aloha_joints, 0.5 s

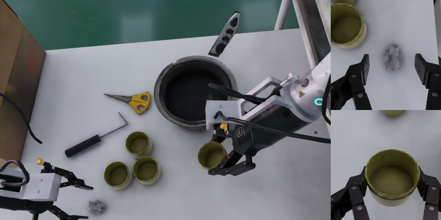R joints 108 -68 -127 56 -28 -47 -2, 336 3 94, -15 57 -81, 99 6 -13, 61. L joints -67 23 77 -53 51 63 35, 233 292 55, 2 -54 -84, -100 -3 0, 60. Camera 149 -2 701, 44 17 -88, 8 -99 -15
[-1.162, 0.402, 1.351, -0.917, 0.889, 1.096, 0.605, 0.61, 1.882, -1.190, -2.223, 0.976, -0.480, -0.825, -0.032, 0.62]

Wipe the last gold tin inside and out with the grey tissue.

[-1.153, 0.403, 1.348, -0.912, 0.883, 1.101, 0.617, 0.61, 1.883, -1.190, -2.223, 0.976, -0.480, -0.825, -0.032, 0.51]
